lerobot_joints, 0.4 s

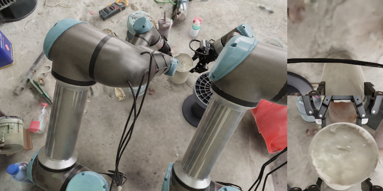R joints 71 -53 96 -122 -60 67, 646 -144 119, -1 53 -85, 100 3 1, 64. L joints 68 -50 98 -154 -118 62, 643 -43 121, 4 -52 -85, 100 4 2, 65. Camera -12 57 1034, 45 3 -89, 10 -100 2
{"right_j1.pos": 71.3, "right_j2.pos": -52.6, "right_j3.pos": 96.2, "right_j4.pos": -121.6, "right_j5.pos": -59.9, "right_j6.pos": 66.6, "right_grip.pos": 73, "left_j1.pos": 67.7, "left_j2.pos": -49.5, "left_j3.pos": 98.4, "left_j4.pos": -153.9, "left_j5.pos": -117.8, "left_j6.pos": 62.4, "left_grip.pos": 75}

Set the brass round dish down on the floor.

{"right_j1.pos": 71.3, "right_j2.pos": -52.2, "right_j3.pos": 96.2, "right_j4.pos": -122.1, "right_j5.pos": -59.6, "right_j6.pos": 66.3, "right_grip.pos": 30, "left_j1.pos": 67.3, "left_j2.pos": -48.9, "left_j3.pos": 98.4, "left_j4.pos": -154.6, "left_j5.pos": -118.1, "left_j6.pos": 62.1, "left_grip.pos": 31}
